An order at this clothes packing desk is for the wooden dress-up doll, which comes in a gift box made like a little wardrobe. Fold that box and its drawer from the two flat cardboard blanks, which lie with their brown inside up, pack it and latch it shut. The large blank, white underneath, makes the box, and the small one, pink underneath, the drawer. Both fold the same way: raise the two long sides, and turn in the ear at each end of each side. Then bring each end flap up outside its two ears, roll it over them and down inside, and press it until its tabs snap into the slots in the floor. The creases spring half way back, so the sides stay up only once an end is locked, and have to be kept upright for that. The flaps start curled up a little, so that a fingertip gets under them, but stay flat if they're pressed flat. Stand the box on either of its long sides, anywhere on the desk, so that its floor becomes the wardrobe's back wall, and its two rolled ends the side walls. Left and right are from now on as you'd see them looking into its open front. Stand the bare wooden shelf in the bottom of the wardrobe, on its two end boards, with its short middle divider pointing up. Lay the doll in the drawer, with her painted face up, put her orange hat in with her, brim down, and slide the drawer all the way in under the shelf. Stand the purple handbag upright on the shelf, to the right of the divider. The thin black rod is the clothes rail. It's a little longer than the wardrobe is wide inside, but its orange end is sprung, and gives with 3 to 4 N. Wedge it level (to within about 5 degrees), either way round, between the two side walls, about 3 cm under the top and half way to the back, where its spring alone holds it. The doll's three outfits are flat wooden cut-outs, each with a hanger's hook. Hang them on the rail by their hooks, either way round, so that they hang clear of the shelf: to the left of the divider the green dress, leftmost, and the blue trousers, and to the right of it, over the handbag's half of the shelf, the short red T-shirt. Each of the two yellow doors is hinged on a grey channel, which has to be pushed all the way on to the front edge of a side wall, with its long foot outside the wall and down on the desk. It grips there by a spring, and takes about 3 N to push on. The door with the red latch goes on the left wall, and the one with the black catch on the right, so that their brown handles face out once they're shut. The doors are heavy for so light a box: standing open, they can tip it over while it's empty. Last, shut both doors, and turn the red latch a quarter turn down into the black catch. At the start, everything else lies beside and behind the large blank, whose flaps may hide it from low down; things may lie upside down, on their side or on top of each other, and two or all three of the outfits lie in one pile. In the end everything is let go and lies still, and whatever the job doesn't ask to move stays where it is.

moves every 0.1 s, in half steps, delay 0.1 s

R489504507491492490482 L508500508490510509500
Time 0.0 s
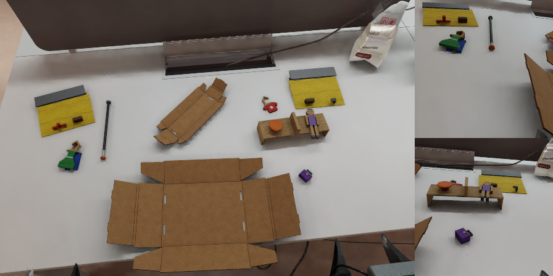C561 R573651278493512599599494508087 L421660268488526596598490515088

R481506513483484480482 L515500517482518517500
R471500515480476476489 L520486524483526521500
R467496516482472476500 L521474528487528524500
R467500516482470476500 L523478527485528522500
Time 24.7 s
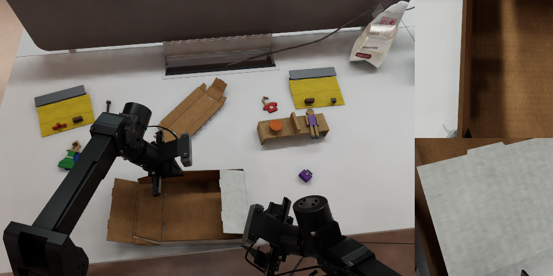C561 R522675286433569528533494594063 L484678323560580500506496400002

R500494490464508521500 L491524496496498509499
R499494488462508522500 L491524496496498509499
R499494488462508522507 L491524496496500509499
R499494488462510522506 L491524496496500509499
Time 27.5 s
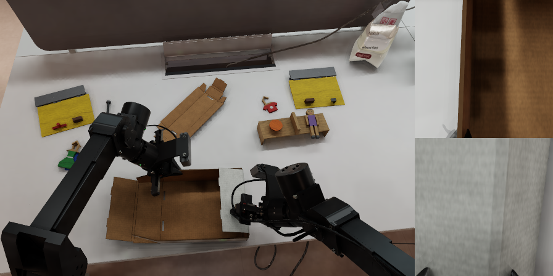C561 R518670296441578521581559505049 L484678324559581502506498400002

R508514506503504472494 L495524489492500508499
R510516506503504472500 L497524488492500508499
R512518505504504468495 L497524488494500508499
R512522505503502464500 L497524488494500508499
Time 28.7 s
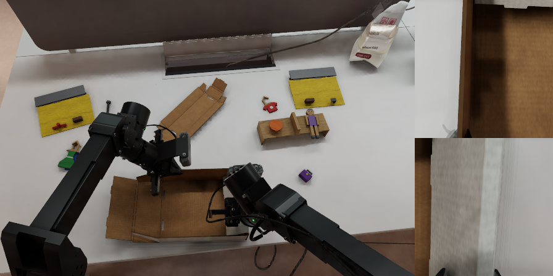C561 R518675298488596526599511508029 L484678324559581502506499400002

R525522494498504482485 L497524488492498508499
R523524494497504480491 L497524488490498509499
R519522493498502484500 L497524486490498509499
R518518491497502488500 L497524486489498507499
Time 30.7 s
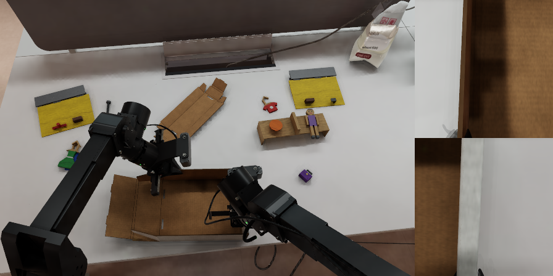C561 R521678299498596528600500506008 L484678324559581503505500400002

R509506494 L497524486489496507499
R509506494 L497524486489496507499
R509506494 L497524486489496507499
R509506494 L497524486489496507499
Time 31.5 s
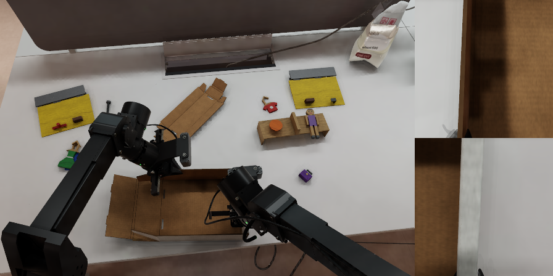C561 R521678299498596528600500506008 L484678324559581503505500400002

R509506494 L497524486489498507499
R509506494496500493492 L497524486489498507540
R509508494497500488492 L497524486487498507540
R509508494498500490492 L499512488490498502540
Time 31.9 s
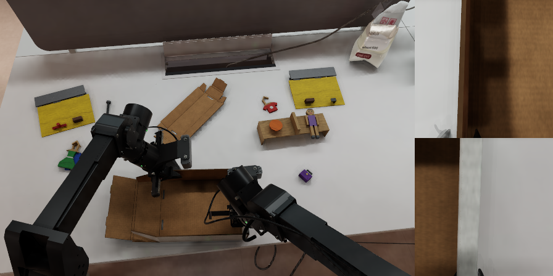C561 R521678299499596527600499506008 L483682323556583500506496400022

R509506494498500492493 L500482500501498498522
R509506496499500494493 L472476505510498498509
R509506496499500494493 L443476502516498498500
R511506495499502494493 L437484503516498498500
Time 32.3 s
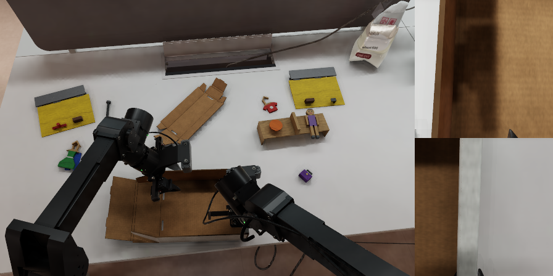C561 R521678299500596527600498506008 L481682321554584499507495400054

R509506494499500494493 L434490506514492499500
R509506494499500494493 L432494500510486500500
R509506496499502494493 L442494498506486500500
R509506496499502494493 L460494479506488500500
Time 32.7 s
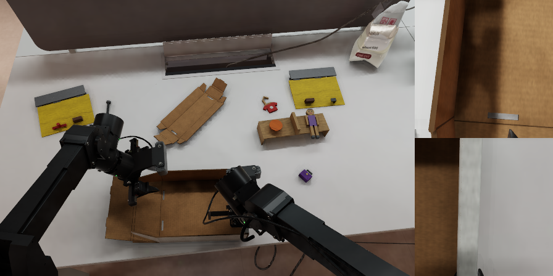C561 R521678299500596527600498506008 L467681320554583508514500401054

R511506495499500494493 L473498457504488499500
R511506495499500494493 L503498448502492500500
R509506496499500494493 L521496452
R509506496499502494493 L537498460
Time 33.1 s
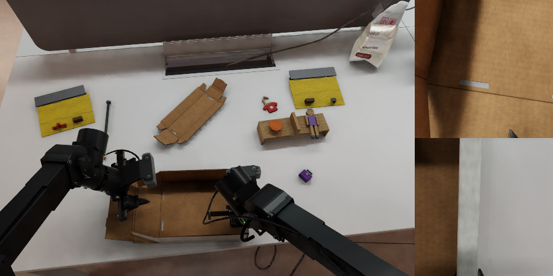C561 R521678299500596528600498506008 L463681312553584513520502402054

R509506496499502494493 L546498468
R511506495499502494493 L501498485501494498500
R511506495499502494493 L451498496501488498500
R509506496499502494493 L435498502501484498500
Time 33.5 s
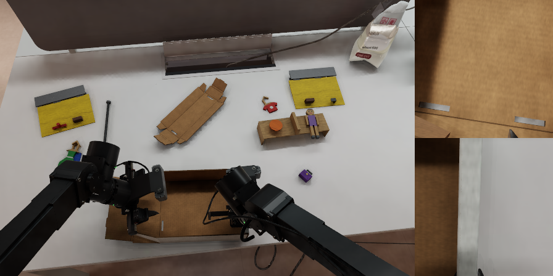C561 R521678299500596528600498506008 L467681306553584514522502403054

R509506496499502494493 L442498483503484495500
R509506496499502494493 L453498462504486493500
R511506493499502494493 L459496461502486491500
R511506495499502494493 L469496456504488493500
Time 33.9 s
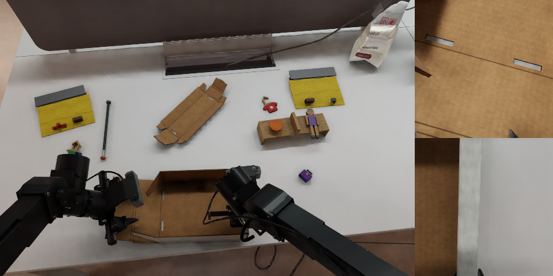C561 R521678299500596528600498506008 L455681301552583520533502406054

R509506496499502494493 L473498443504490493500
R509506494497502495493 L481498449502492493500
R511506495499502494493 L514498457503496495500
R511506493 L545498458
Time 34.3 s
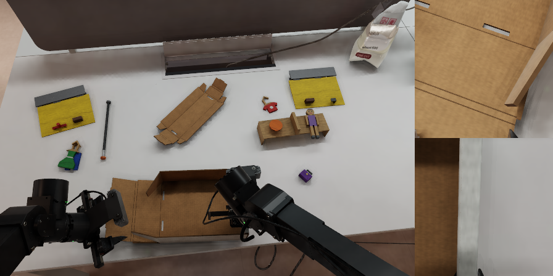C561 R521678299500596528600498506008 L450681291553581525540502408054

R509506496 L542498471
R509506496497502495493 L532498515
R511506493497502495493 L534500547
R511506493 L538498563
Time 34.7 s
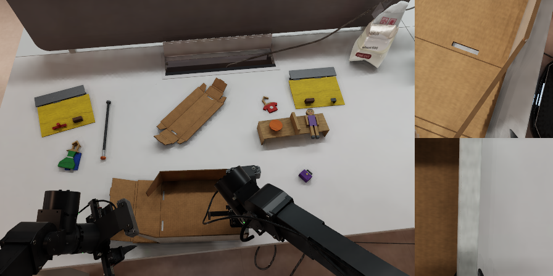C561 R521678299501596527600498506008 L456680287554580525540502408054

R509506496 L531500566
R509506494 L530500556
R511506493 L538500544
R511506495 L497502519500502500500
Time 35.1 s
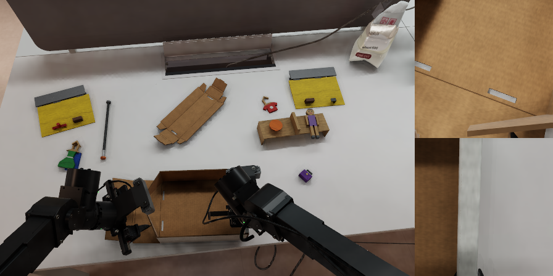C561 R521678299501596527600498506008 L463680298553581526540503408054

R509506494 L452502499502504500500
R509506494 L436502489500506500500
R511506493 L453490487500512494479
R511506493 L473474490503514489479
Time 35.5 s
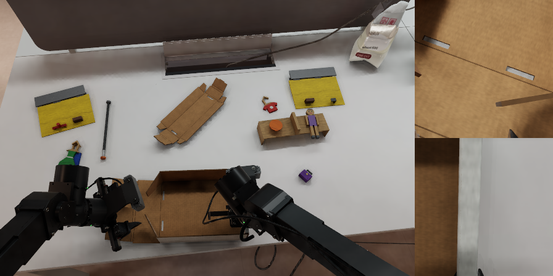C561 R521678299501596527600498506008 L457681300552581525541502409054

R509506496 L471462493506518484476
R509506496 L463460491508520482486
R511506493 L457470492505524480492
R511506493 L457488494502526483500
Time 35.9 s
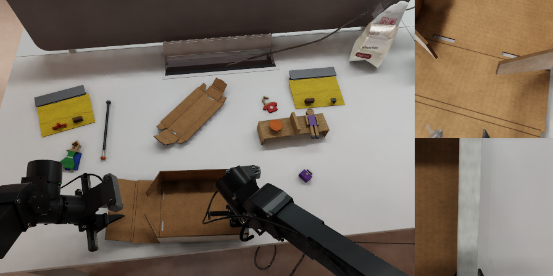C561 R521678299501596527600498506008 L450673299562575523531503405022

R509506496 L465496492501526485500
R509506496 L479496491501520489500
R511506493 L486498493501516489480
R511506493 L487502497500514492480
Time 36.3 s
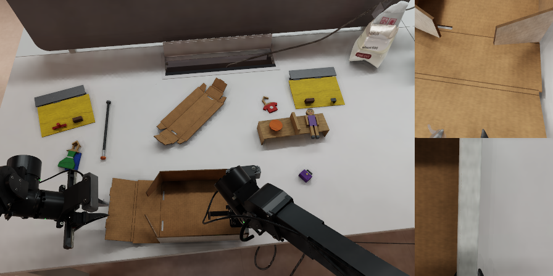C561 R521678299501596527600498506008 L443672299569570515519502402014

R509506496 L489504499500512492493
R509506496 L489504497500510494500
R509506494 L489502499500510494500
R509506494 L489502499498510492500
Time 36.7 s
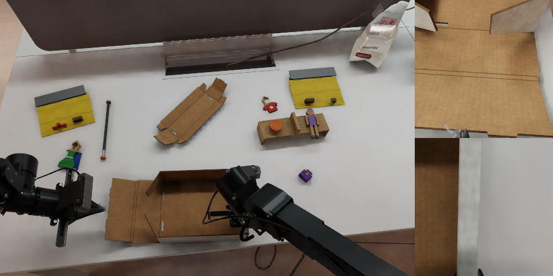C561 R521678299501596527600498506008 L440673299572569511512503401000

R509506494 L491504498498510492500
R509506496 L495502495499506494500
R509506496 L501498496499504494500
R511506493 L503498497
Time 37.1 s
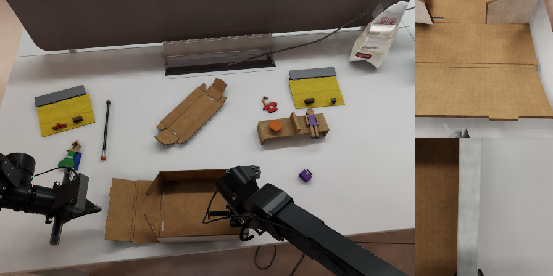C561 R521678299501596527600498506008 L438674299574567507507503400000

R509506494 L503498497
R509506496
R511506493
R511506493
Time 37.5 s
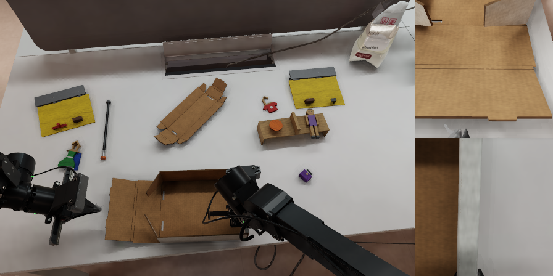C561 R521678299501596527600498506008 L438674299574567507507502400000

R509506496
R509506496
R509506494
R511506493
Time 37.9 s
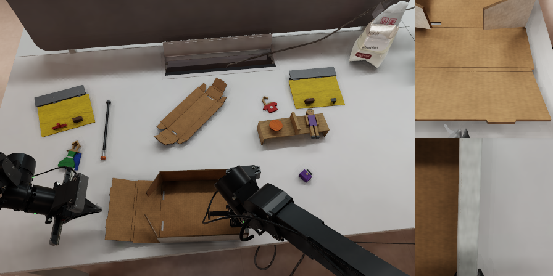C561 R521678299501596527600498506008 L438674299575566506507502400000

R509506496
R509506496
R509506494
R509506494 L490530500
R511506495 L480558501
R509506496 L482548500
R509506494 L506536500
R511506493 L527534501
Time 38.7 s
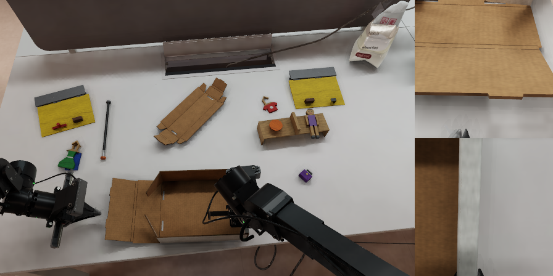C561 R521678299501596527600498506008 L436681298576565506508501400000

R509506496 L544506503
R509506496 L549472506
R511506493 L547444507
R509506494 L544438503
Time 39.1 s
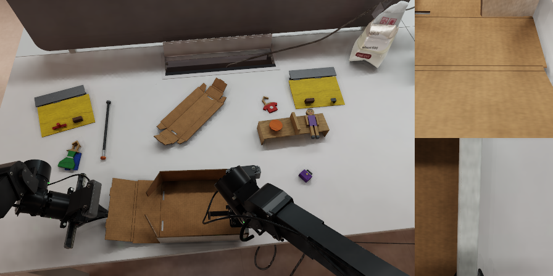C561 R521678299501596527600498506008 L443681299575566506506502400000

R509506496 L544438502
R509506496 L546436501
R511506493 L554446503
R511506493 L563458503
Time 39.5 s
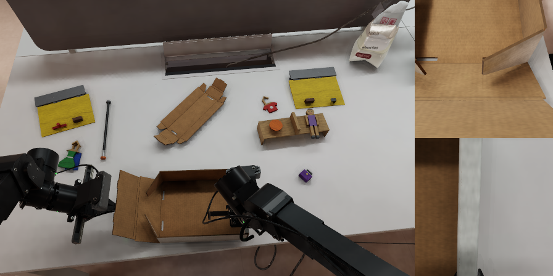C561 R521678299501596527600498506008 L450672299575566506506502400000

R509506494 L571474505
R509506496 L573484504
R511506495 L561512505
R511506493 L549534508
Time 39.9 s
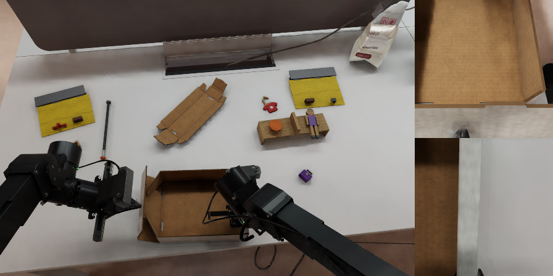C561 R521678299501596527600498506008 L464667299574567505506501400000

R509506494 L527528508
R509506496 L512512507
R509506496 L495492505
R509506496 L486478503505498503500
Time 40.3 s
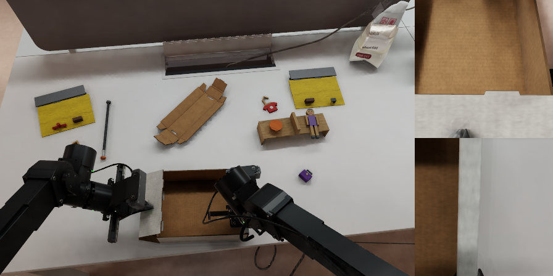C561 R521678299501596527600498506008 L469670299575566506507501400000

R511506493 L469482499513488509500
R509506494 L456490497523478517500
R509506496 L449498502528470522500
R509506496 L450502506531468523500
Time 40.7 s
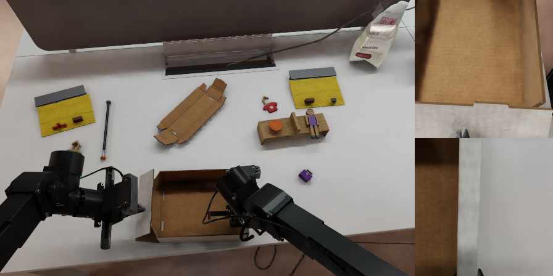C561 R521678299501596527600498506008 L463668297571569516514508401000

R509506494 L467500510491448504522
R511506495 L483498515452428483522
R509506496 L493500512429414470537
R509506496 L496500507422410468524
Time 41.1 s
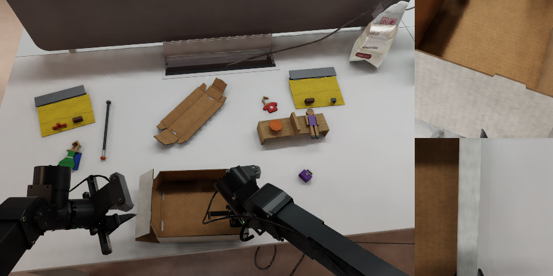C561 R521678299501596527600498506008 L458668298563572529546496411026

R511506493 L496500507421410466534
R511506493 L496500507421410466523
R509506496 L496500509421410466534
R509506496 L496500509420410466524
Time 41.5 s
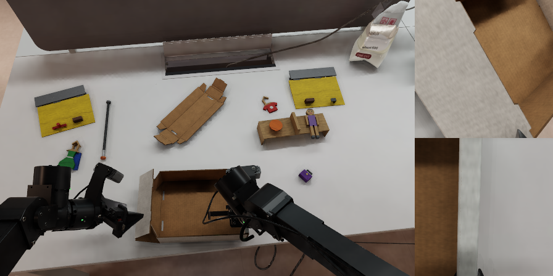C561 R521678299501596527600498506008 L458669297562574526577448462069

R509506496 L496518509450442480512
R509506494 L496536507480472493500
R511506493 L508536508498490500500
R509506496 L519526512
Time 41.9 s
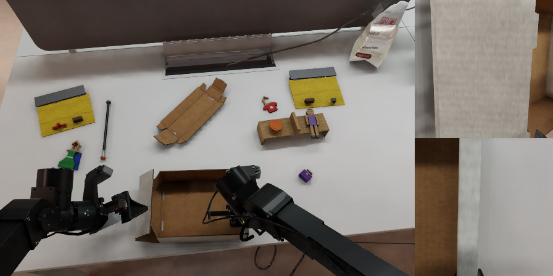C561 R521678299501596527600498506008 L458673297563574524575434505087

R509506496 L529516516507498502500
R509506494 L532512513505498503500
R511506493 L528502512505498503500
R509506496 L523494511503496503500
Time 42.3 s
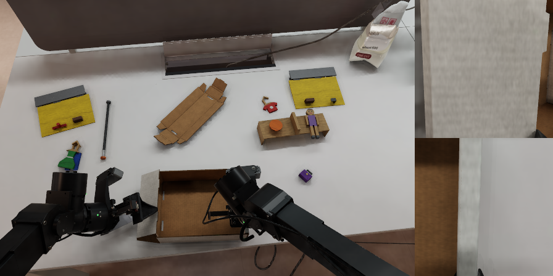C561 R521678299501596527600498506008 L463676297563573525575434505087

R509506496 L519490510503496503500
R511506493 L517486512505496505500
R511506493 L524478515506496509500
R509506496 L532474515507496511500
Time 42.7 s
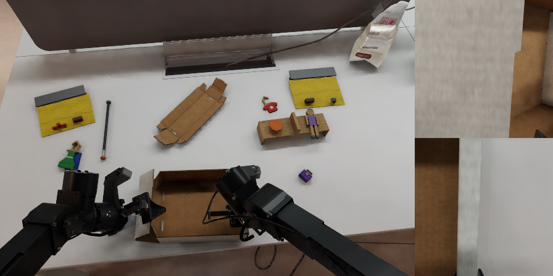C561 R521678299501596527600498506008 L468675297562575523576435507087

R509506496 L548476513506498515500
R509506494 L559480512506498517500
R509506494 L544482510506500509500
R509506494 L523488509
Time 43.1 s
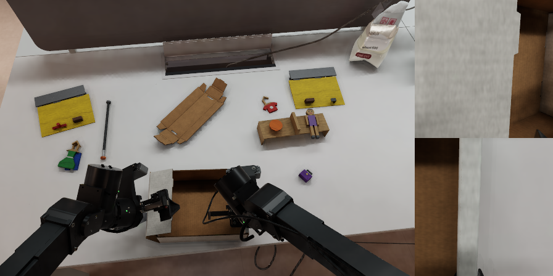C561 R521678299501596527600497506008 L476673298554580525582443506087

R509506494 L498502509504498499481
R509506494 L488508509504498501481
R509506494 L484512510504500501469
R509506494 L485514508506500500478
